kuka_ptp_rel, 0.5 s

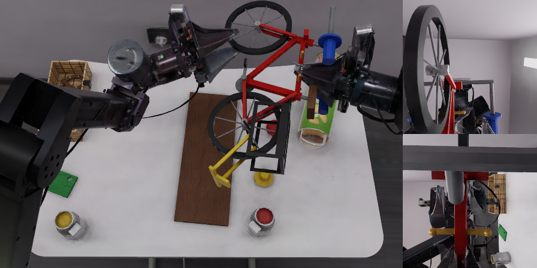R joints -2 94 50 19 -64 63, 397 -166 263, 43 88 -19, -5 -19 -98, 8. L joints -25 134 77 74 47 -104, 463 -55 256, 28 -94 20, 0 21 98, 46. Camera 2 0 866, 42 0 -91, 0 -100 0

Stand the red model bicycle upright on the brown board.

R: GRIP(0.0)
L: PTP_REL {A1 -0.04, A2 -0.06, A3 -0.02, A4 -0.06, A5 -0.08, A6 0.00}
